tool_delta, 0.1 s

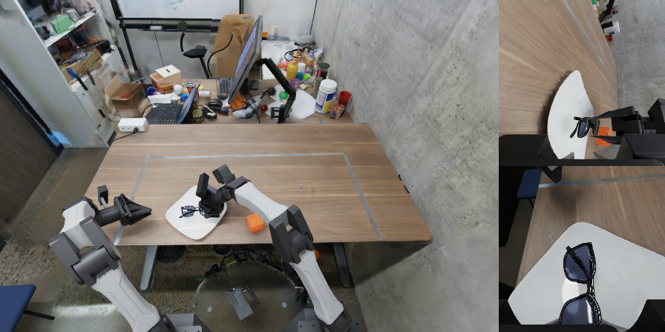R -156 836 472, -76 64 -4, 1 7 100, 43. L -369 780 436, 71 33 63, 40 -92 4, 22. Camera 888, 1 76 65, 100 -1 0

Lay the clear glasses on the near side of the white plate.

R488497511504502498484 L500500500500500500501
